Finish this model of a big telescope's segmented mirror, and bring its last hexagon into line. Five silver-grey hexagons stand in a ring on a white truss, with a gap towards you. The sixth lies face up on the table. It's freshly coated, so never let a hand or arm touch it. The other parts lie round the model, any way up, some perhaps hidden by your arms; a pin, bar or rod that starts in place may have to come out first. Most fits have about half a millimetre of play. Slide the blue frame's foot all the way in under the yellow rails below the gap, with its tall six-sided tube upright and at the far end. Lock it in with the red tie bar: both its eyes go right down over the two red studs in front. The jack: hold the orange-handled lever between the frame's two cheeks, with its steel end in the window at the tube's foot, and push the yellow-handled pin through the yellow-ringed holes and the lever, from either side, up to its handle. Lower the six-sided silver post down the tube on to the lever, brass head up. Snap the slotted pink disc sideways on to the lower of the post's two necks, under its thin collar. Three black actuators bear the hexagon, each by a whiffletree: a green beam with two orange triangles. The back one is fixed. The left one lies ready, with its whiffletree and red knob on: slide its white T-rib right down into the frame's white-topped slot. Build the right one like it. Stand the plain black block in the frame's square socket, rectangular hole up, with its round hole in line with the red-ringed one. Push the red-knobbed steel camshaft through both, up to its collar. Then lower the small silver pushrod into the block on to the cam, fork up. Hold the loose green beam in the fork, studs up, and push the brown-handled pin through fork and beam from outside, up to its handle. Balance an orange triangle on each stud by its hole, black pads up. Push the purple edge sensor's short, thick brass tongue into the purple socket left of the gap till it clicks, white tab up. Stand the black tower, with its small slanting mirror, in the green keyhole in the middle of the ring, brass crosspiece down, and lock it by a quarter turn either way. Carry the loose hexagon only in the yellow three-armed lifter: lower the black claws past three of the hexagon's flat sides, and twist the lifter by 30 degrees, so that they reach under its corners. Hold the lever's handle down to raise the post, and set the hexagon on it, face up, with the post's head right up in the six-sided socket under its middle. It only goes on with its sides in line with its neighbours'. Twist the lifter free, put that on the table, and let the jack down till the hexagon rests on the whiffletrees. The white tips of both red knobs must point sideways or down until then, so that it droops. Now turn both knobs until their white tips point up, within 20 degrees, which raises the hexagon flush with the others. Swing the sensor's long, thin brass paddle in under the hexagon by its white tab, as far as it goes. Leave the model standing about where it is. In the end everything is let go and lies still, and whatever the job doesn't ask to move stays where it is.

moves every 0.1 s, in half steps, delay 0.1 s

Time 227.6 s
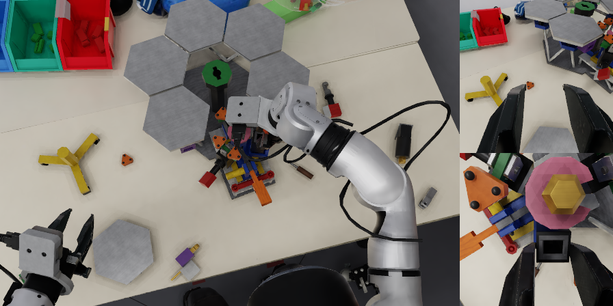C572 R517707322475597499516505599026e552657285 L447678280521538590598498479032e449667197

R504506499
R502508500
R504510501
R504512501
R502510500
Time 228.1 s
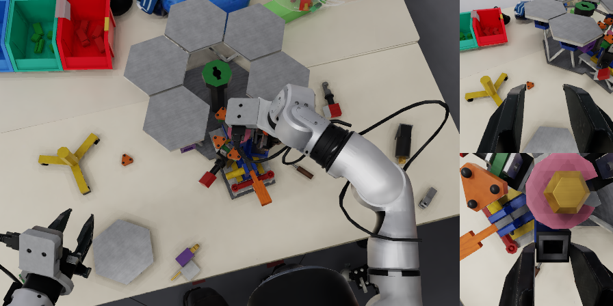C572 R518708322477597499516504599026e552657285 L447678280521538590598498479032e449667197

R500510500
R500512500
R500512500
R499514498
R499516498
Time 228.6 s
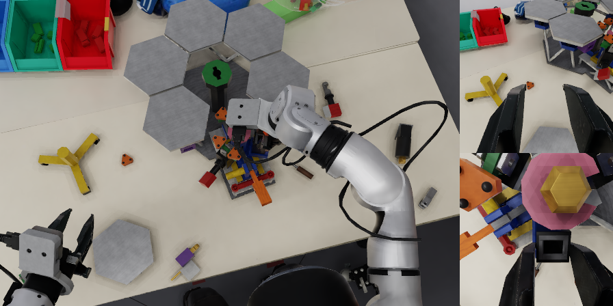C572 R518709323477597500516504599026e552658286 L447678280521538590598498479032e449667197

R499512498
R499508498
R499506498
R499506498
R499508498
R499508498
R500500500
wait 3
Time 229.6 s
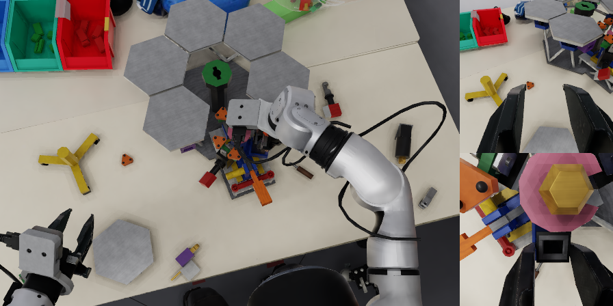C572 R518710323476597499516505599026e552658286 L447678280521538590598498479032e449667197

hold
R500500500502500499514
R500500500502500500506
hold
hold
hold
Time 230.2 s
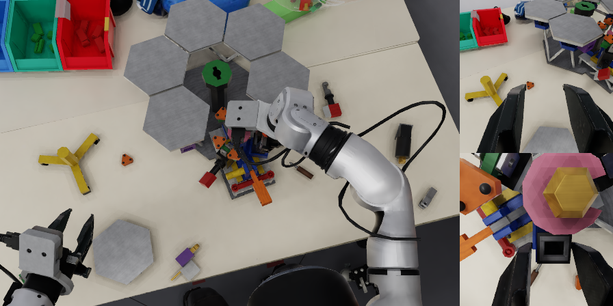C572 R517710323476597500515504599032e552658286 L447678280521538590598498479032e449667197

hold
hold
R506480499
R510460500
R517458498502504500500
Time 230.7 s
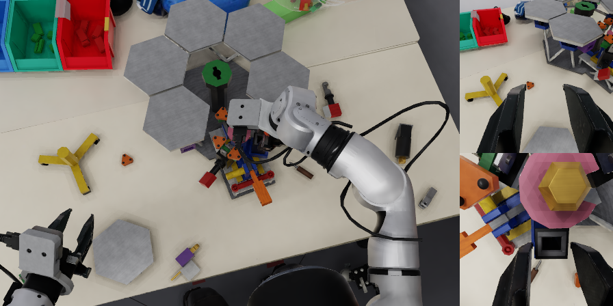C572 R518707323476597500516504599031e554657286 L447678280521538590598498479032e449667197

R521468497504508501500
R524488495505514505518
R520498495508516508518
R522508495510520511510
R525510498512522511500
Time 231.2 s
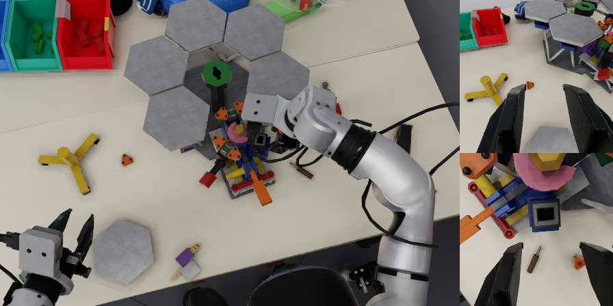C572 R527705323473596509530499595048e563657284 L447678280521538590598498479032e449667197

R527512500515526516500
R528514505516528518500
R529514509518532521500
R525510514520530521500
R524506518520532521500
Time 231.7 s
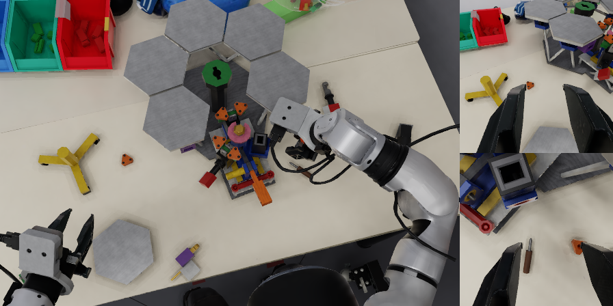C572 R536712324468591527553494585049e575666281 L447678280521538590598498479032e449667197

R526506521522532520500
R528506521522532520500
R529506524521532522500e541526469
R526504527521532522500e537522468
R527510525521532522500
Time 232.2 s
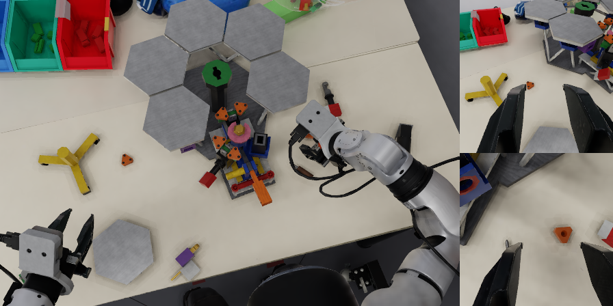C572 R546717327468582547574491567049e583676274 L447678280521538590598498479032e449667197

R527512523521532522500
R530508528521534522500
R529506532521534522500
R531508532521534522500
R531512534522532520500
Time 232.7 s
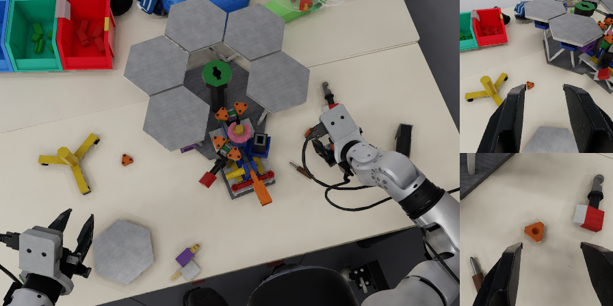C572 R554723331472571565590495544049e587682268 L447678280521538590598498479032e449667197

R528508536520530517500
R523504532518524513500
R520504528514518510500
R517504523511514507500
R514504518509512506500
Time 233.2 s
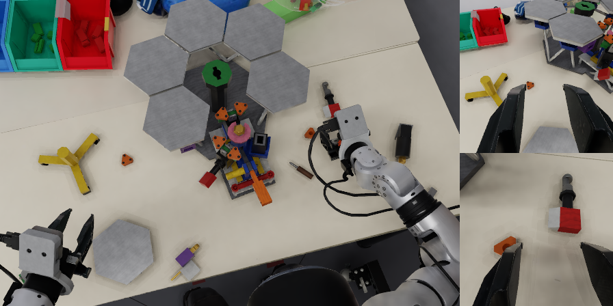C572 R558726336477563575595499530049e587687265 L447678280521538590598498479032e449667197

R511504515507510506500
R509504514507510506500
R509504514505510503500
R509504513505510503500
R508502508505506503500
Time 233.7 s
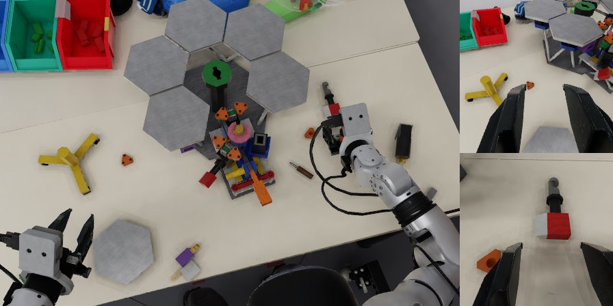C572 R560728339481560578597501522049e586689265 L447678280521538590598498479032e449667197

R503498505
hold
hold
R496498499
R496498499
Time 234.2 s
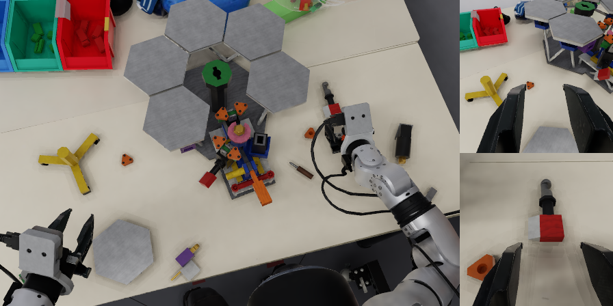C572 R561728339482558579598502521049e586690265 L447678280521538590598498479032e449667197

R496498499
hold
hold
R494508515502498499500
R491514527
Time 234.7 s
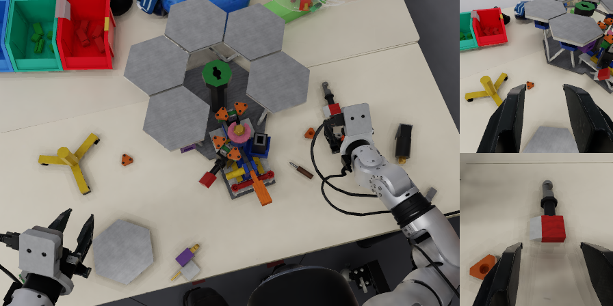C572 R560728340481557580598502522049e585690266 L447678280521538590598498479032e449667197

R495520530502500499500
R504516517
R503514513
R499512514
R496512516
